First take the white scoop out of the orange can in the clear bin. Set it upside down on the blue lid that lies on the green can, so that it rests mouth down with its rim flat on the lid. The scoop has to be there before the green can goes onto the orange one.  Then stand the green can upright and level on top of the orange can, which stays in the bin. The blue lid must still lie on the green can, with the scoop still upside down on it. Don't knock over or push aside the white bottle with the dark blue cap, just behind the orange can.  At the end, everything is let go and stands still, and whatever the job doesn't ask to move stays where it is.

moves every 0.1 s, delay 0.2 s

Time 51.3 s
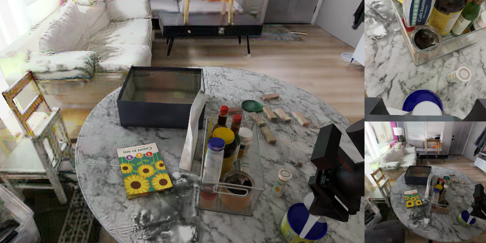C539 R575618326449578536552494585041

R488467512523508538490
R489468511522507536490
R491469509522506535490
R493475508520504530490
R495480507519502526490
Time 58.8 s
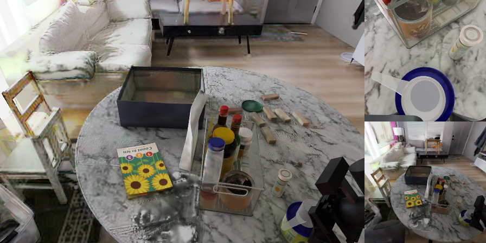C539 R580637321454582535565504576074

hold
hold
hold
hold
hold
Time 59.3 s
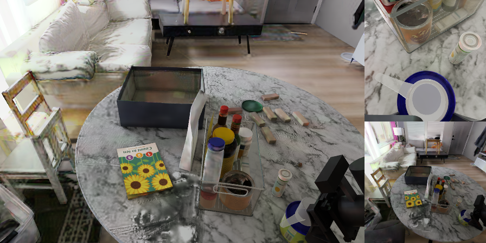C539 R579636322453580536565503576074

R500501500
R499501501
R499502501
R499501501
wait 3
R500501500499501499486
R500501500499501499486
R500501499499501499488
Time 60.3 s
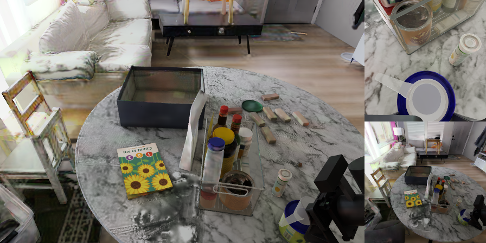C539 R579636323453580537565503576073

R500501499499500499489
R501501498499500499489
R501501498499500500489
R502497497
R503494496498500499490
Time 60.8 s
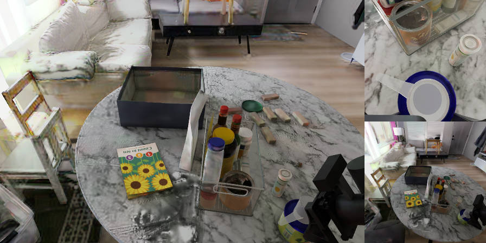C539 R578636323453580537565503576071

R503484496
R503474496
R502463498
R501455499
R501449499
R502447498502500501490
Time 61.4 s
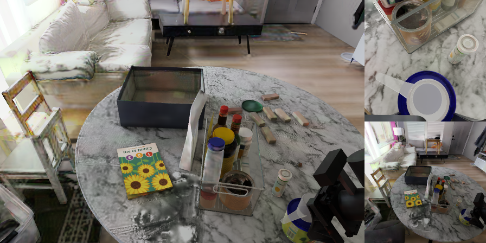C539 R579631322456583534566505575071

R503444496501499500490
R503442494500498500490
R498439496501493500490
R493439499501488500490
R480449508501479500490
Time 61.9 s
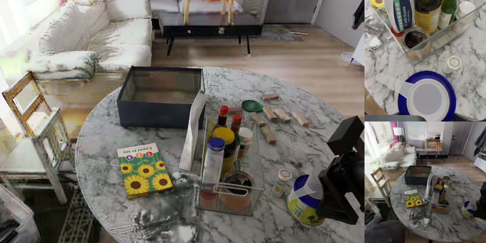C539 R577611324454581535565504576071

R468462515500472499490
R460481522498467498490
R456492527498465499490
R459497527499466500490
R462497526500468501490
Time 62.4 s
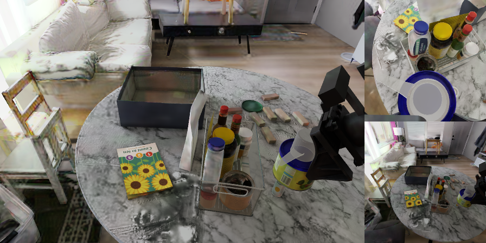C539 R563593334446581522543504590071

R466497523501471502490
R468498522501474503490
R478508515501481502490
R487518509501487502490
R497518501500492501490
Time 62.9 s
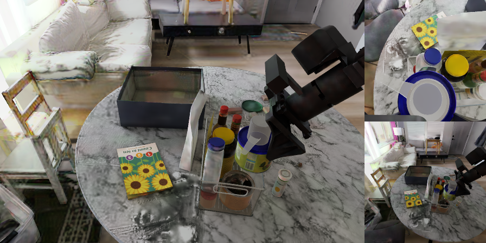C539 R550595347442581507517504599071

R499515499500494502490
R498507501501495503490
R497501503502496505490
R496496504503496505490
R496496504503496505490
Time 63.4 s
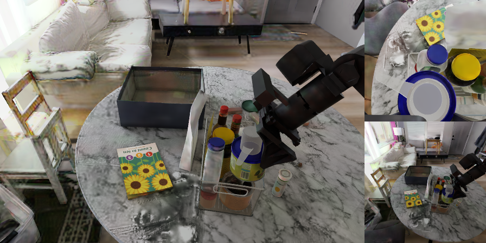C539 R549602347445583500511507599071

R497496503503496505490
R497496503503496505490
R498495503503497504490
R500492503503498503490
R500491502503499503490
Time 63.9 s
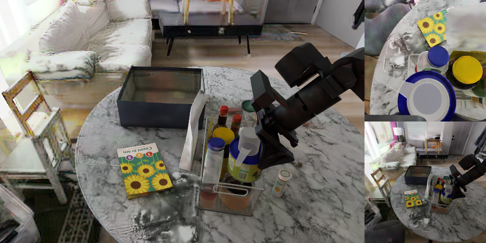C539 R548603347443582499509507599071

R500492500
R501493498
R501493498
R501494498
R501497499
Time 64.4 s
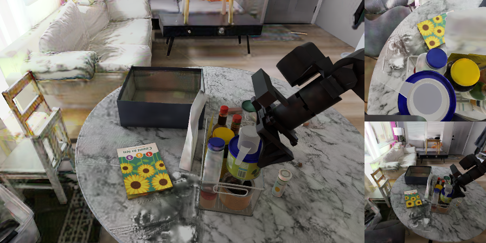C539 R548602348441581500507505600071

hold
hold
R500502500
R500502500
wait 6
R499504500
R499507499
R498511499
R498514499
R498514500
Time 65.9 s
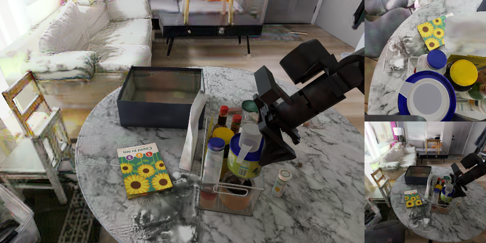C539 R548602348441581500507505600071

R497512502
R497511503
R497510503503501502490
R497510504503500502490
R497509504503500502490
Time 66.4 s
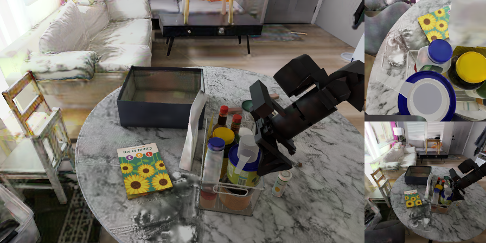C539 R549609347443582498507507599071

R498508506503500503490
R498510506503500502490
R499510505503500502490
R499509506503501502490
R499507505503500502490
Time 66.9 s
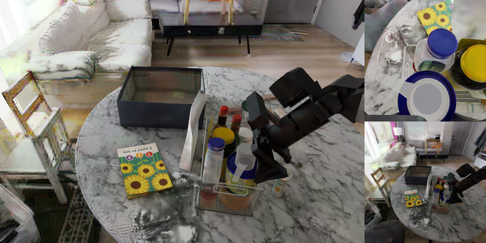C539 R549616347443582498507507599071

R499505505503500502490
R500501505503501502490
R501501503
R502501502
R502501502
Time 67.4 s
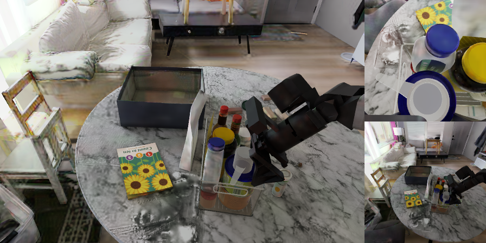C539 R548619348441581499507506600071

R503501502
R503500502
R503500501
R502500501
R502500501
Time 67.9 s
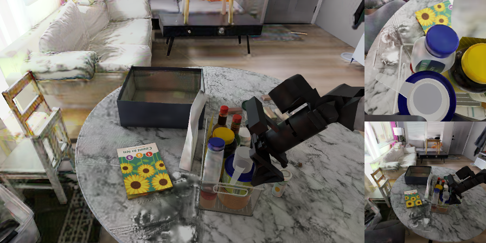C539 R548619348441581500507505600071

R502500501
hold
hold
hold
hold
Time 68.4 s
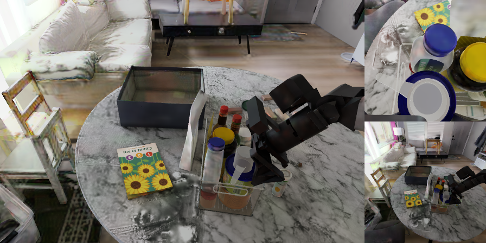C539 R548619349441580501507505600071

R501500500500500500514
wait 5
R503497498
R506493497500499499500
R510487497
R514483496
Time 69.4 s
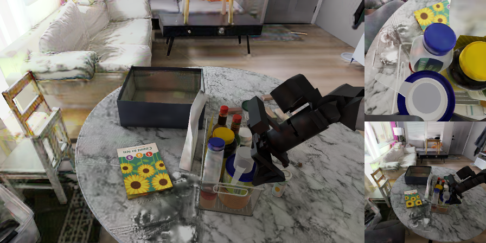C539 R549618349440580501508505600073

R517480494
R519477493498498499500
R520471492498497499500
R521467491498496500500
R524463490498496501500
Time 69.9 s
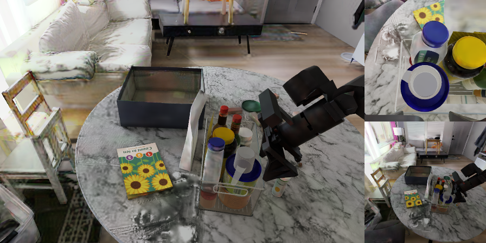C539 R555613348442581502509504599073

R526461488498496501500
R521467489498497501500
R515474490498497501500
R506485490497497501500
R501493491496497500500
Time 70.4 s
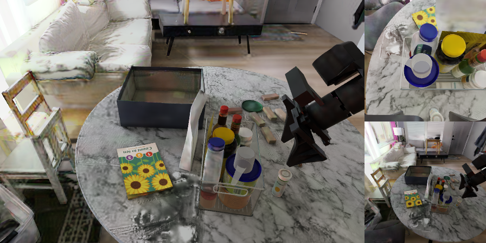C539 R565600349441581505510502599073

R498496493497497500500
R497496494497497501500
R497496496498497501500
R497496496498497501500
R496497497498497501500
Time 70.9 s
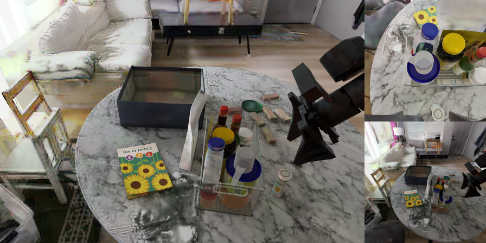C539 R566598347442581503510503599073

R497501498
R498505498
R499508499
R499508501
R499507501
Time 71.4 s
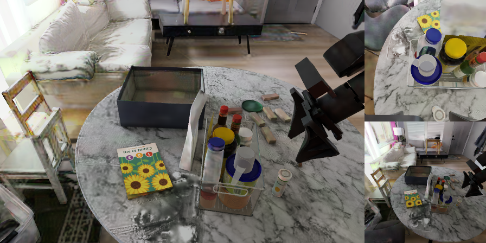C539 R566595346440580502508504600073

R499505501
R500502501
hold
hold
hold
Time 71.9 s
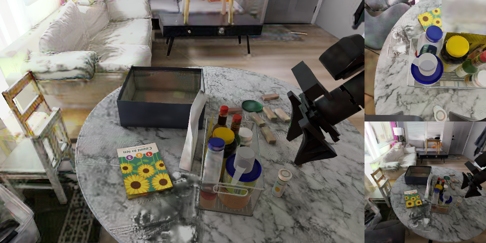C539 R566597346441581500507505600073

hold
hold
hold
hold
hold
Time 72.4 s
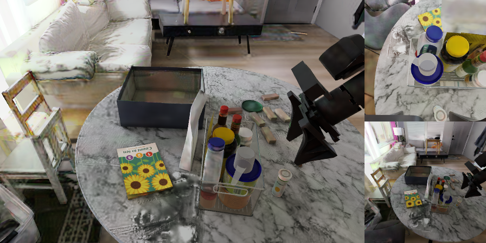C539 R566597346441581500507505600073

hold
hold
hold
hold
hold
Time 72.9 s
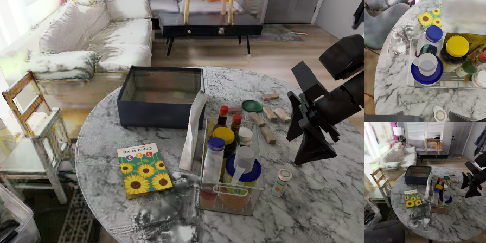C539 R566597346441581500507505600073

done
